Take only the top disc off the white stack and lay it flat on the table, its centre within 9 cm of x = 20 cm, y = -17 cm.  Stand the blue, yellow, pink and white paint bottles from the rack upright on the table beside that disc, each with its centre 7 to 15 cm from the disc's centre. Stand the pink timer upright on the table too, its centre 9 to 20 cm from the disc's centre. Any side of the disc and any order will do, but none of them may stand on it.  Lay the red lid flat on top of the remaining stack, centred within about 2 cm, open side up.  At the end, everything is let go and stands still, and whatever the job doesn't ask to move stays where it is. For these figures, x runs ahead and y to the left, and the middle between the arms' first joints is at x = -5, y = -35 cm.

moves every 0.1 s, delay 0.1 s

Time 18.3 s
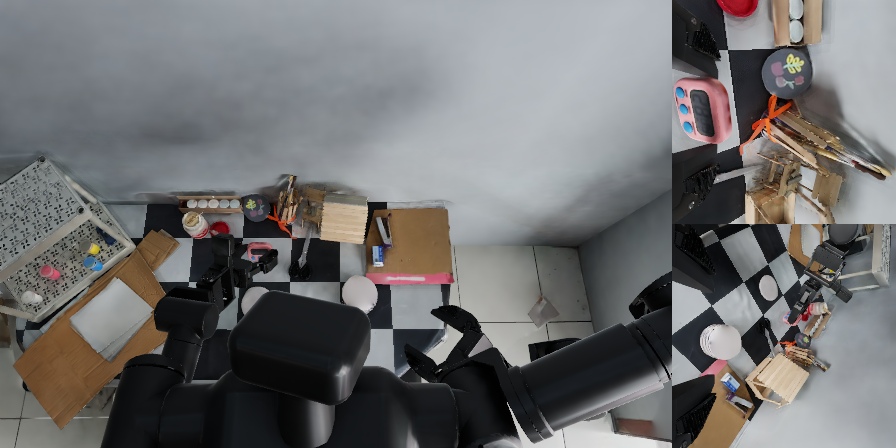C570 R540757288436557552564500577082e616651272 L449816347532568566595478476068e415743228

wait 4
L501507501
L501514502
L500512501500500500516
L500505500500500500516
L500500501500500500513e491498504
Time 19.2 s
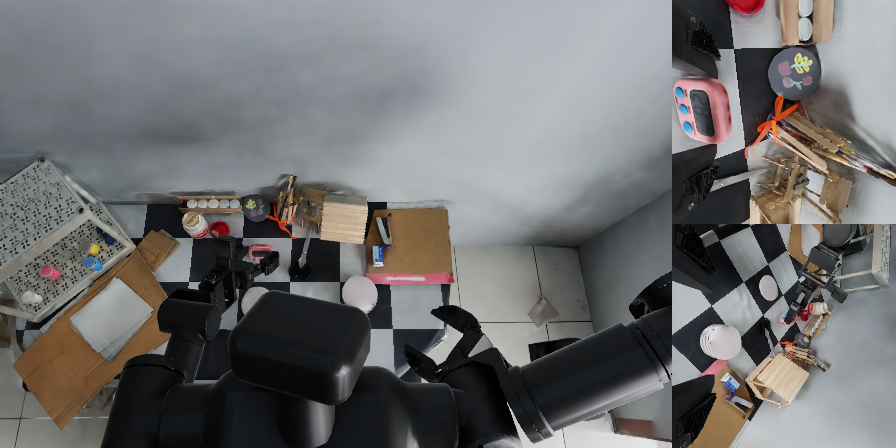C570 R540757288436557552564500577082e616651272 L449820347532568566595478476072e415743229

L500500500500500501507e490497504
L498488497
L499475492
L496470492
L495472491
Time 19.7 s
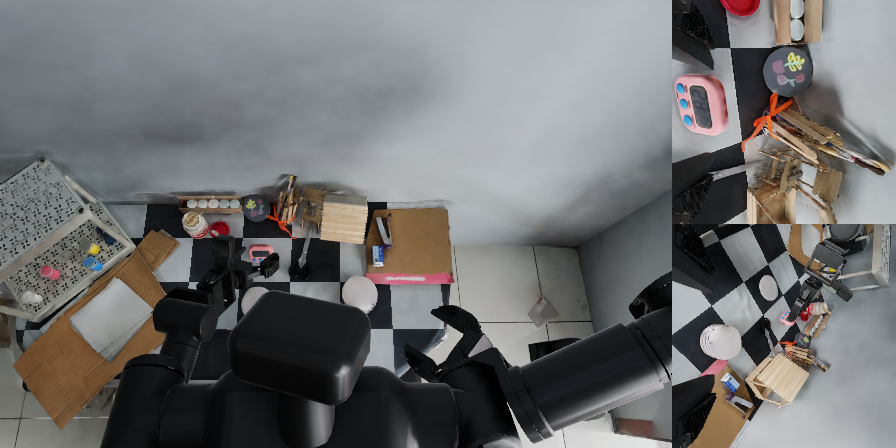C570 R540757288436557552564500577082e616651272 L449814346532568566595478476083e412742227

L497484494500500500488
L499494498500500500488
L500500499499500500489
L500500500499500500494
hold
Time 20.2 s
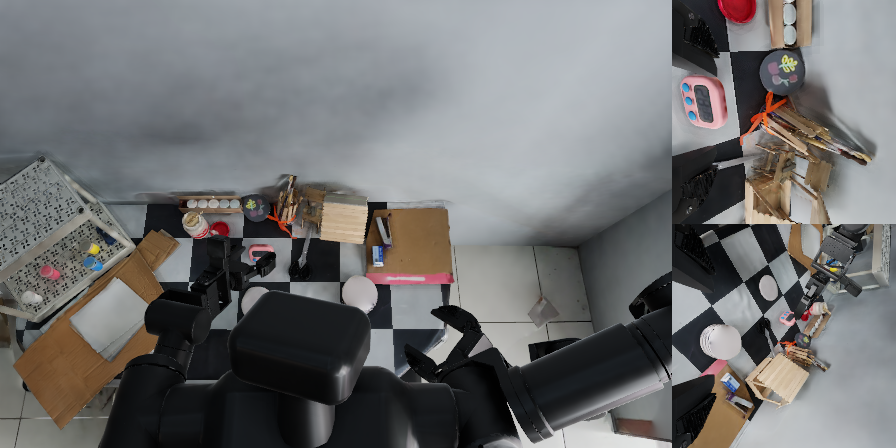C570 R540757288436557552564500577082e616651272 L449808344532568566595478476071e410740224

hold
hold
hold
hold
hold
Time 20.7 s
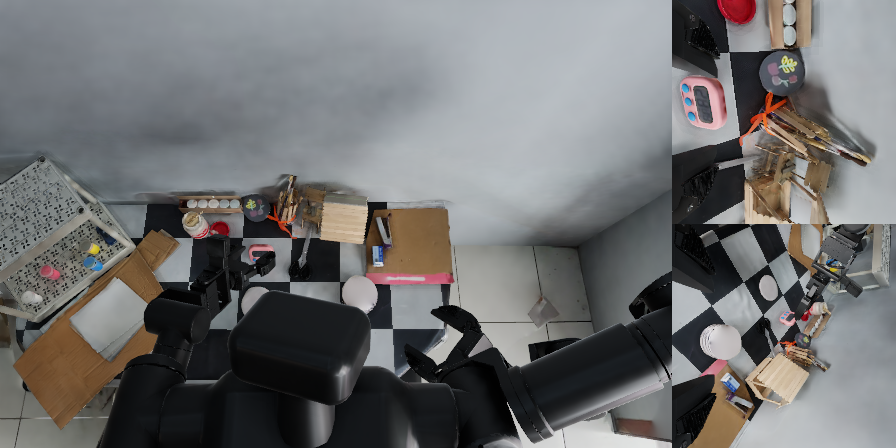C570 R540757288436557552564500577082e616651272 L449808344532568566595478476070e410740225

hold
L498500501500499500500e500500500
L494501506501496501500e502501501
L487502513501491502500e504502504
L482504517500487503500e506504507
L478505519500485504500e507505509
L474506519500482504500e509505510
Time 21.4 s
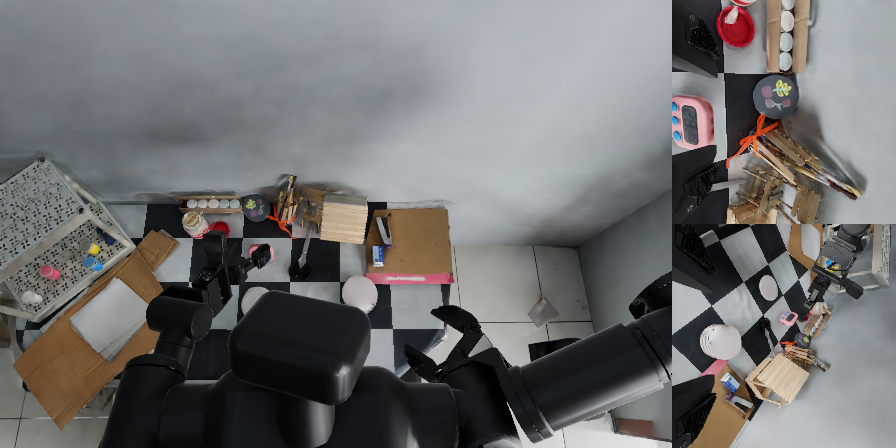C570 R540757288436557552564500577082e616651272 L441809349519569570598483491070e411741227

L471507517499480504500e510505511
L471508513497480504500e510506513
L471508509496480504500e510505514
L472508505496480504500e510505513
L475508501495481503500e509504512
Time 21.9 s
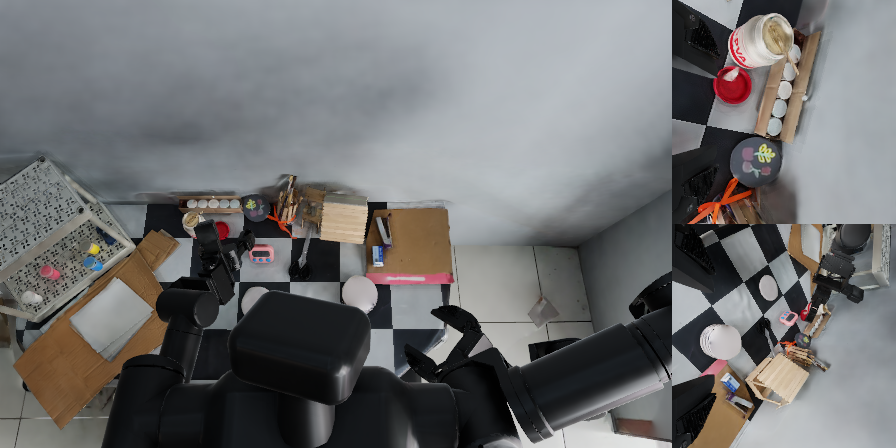C570 R540757288436557552564500577082e616651272 L425813355487572568596492527070e415744233

L480507497495484503500e508503511
L485505496496487502500e507503509
L490505496496490501500e506502507
L495504497497494501500e504501505
Le502501502
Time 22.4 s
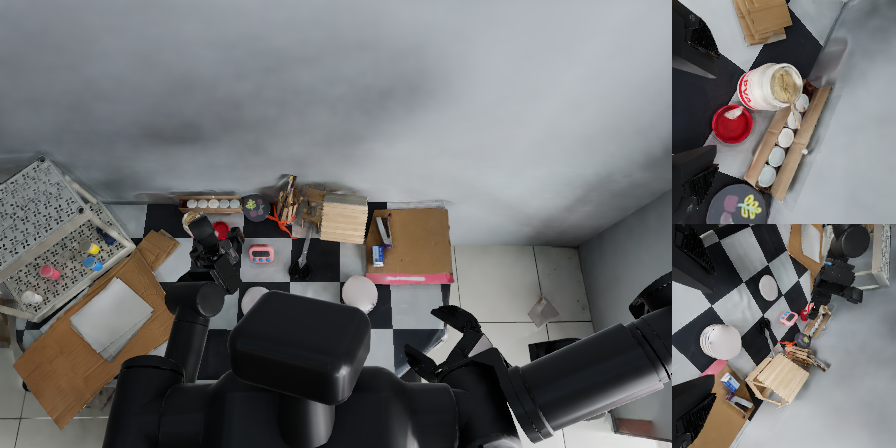C570 R540757288436557552564500577082e616651272 L416816353468576556586499551070e419745237

hold
hold
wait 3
L503507509
L507513517
L505518522
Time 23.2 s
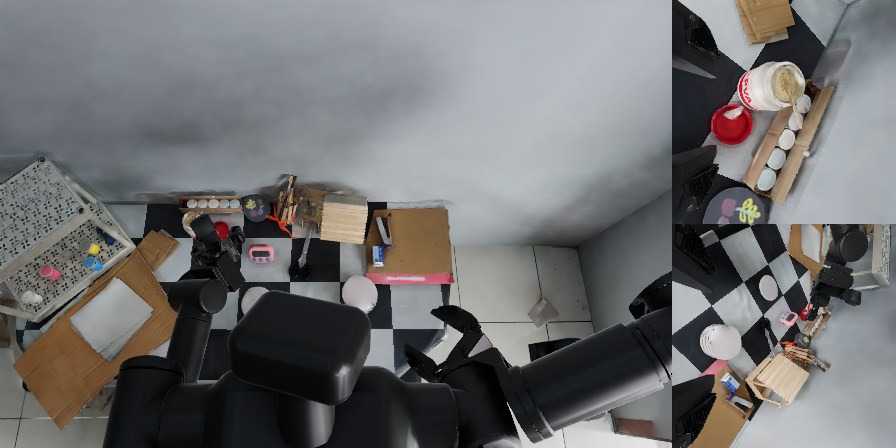C570 R540757288436557552564500577082e616651272 L416818355467577555586500552070e419745240

L499521523e495498527
L495517517e490497523
L494511512
L498505506501501500477
L498501502501500500477
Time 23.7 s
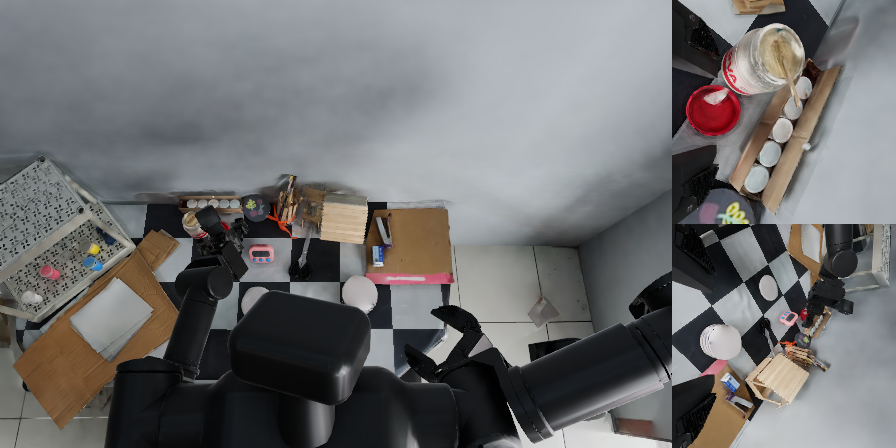C570 R540757288436557552564500577082e616651272 L416826363468577555586499551069e419745250

L498500500500500500481
L499501499500500500492
L499501499500500500494
L499501499500500500494
L499501499499500500494
L502490494499500500504
L506480490
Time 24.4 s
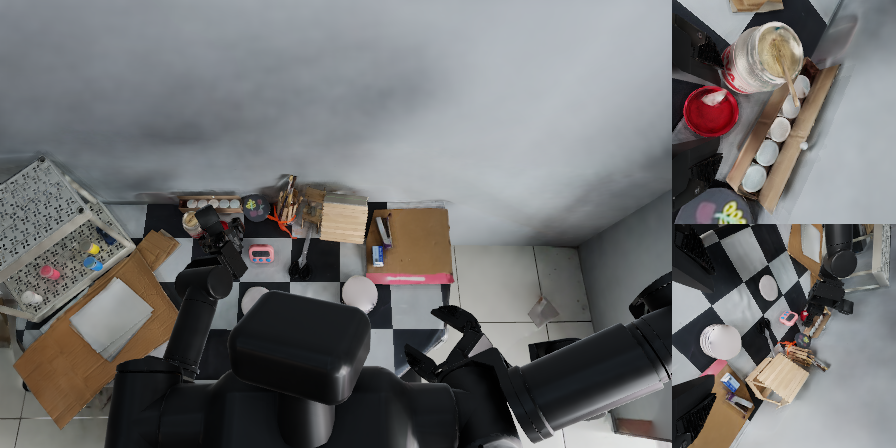C570 R540757288436557552564500577082e616651272 L416826363468577555586499551054e418745249

L518472480
L526470470e490498472
L532472463e490497470
L532471464
L527477472
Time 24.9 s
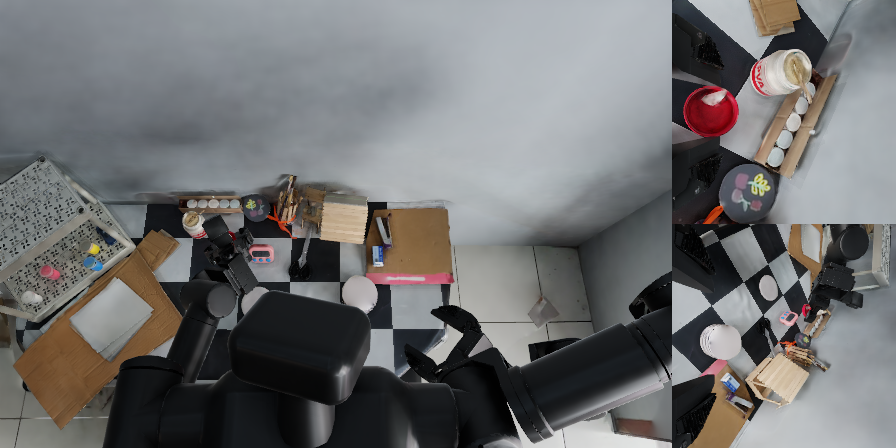C570 R540757288436557552564500577082e616651272 L426812350467577555585500552054e416745239

L521483479
L512491489
L506496497e495498500
Le494499503
L501498502
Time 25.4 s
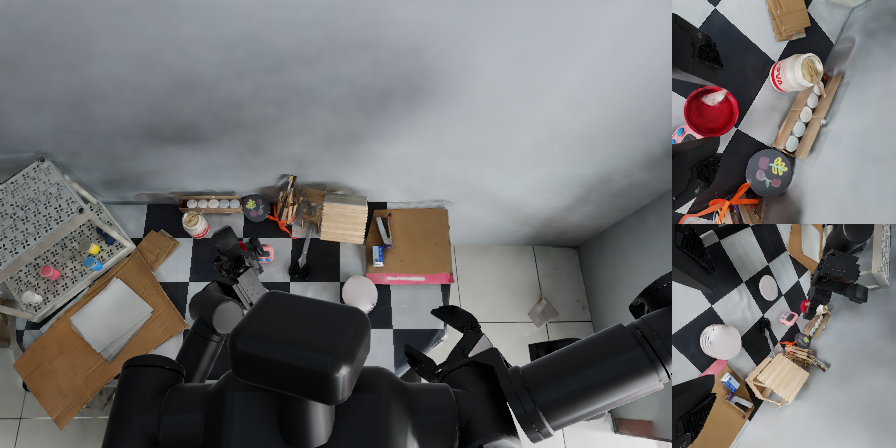C570 R540757288436557552564500577082e616651272 L433807343468577555586499552054e416744232

hold
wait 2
L508500501501502500500e501500501
L530501501501509500500e503501504
L558503499500518499500e505502509
L584504495500525498500e507503513
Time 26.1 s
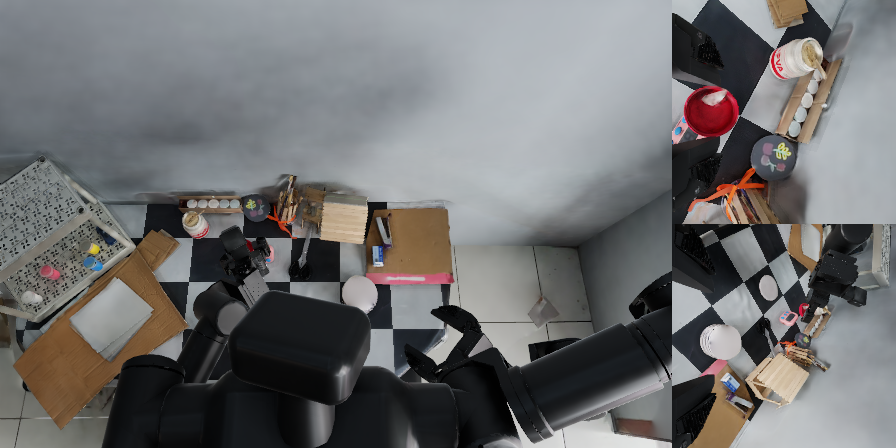C570 R540757288436557552564500577082e616651272 L441807344473576559590499544054e416744234

L599504487501530499500e509504515
L607504475501535499500e510504515
L606504462501536500500e509503515
L596504453501535501500e509502516
L584505448500533501500e508502515
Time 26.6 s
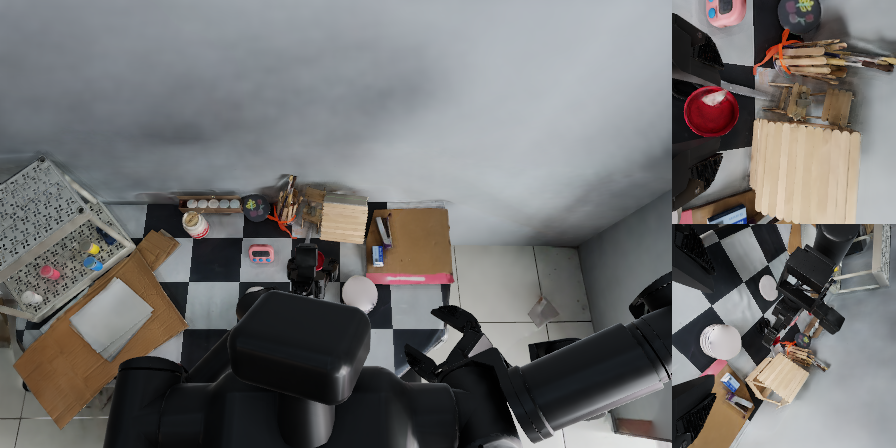C570 R540757288436557552564500577082e616651272 L491809334510576565599497488054e420746241

L565505451500528502500e507501513
L545504460501522502500e505501510
L526503474501513502500e503500506
L509502489500505501500e501500503
L502501498
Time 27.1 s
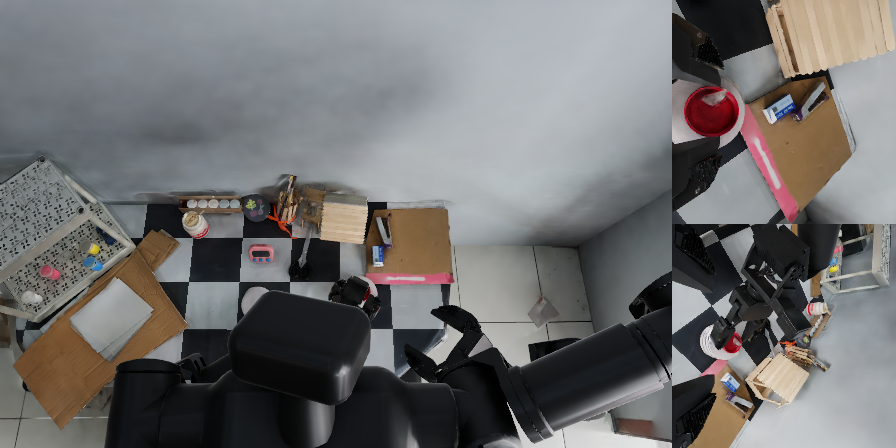C570 R540757288436557552564500577082e616651272 L517811316532576557588499452054e422746246

hold
hold
hold
L499507500
L500514500
L500511500500500500517
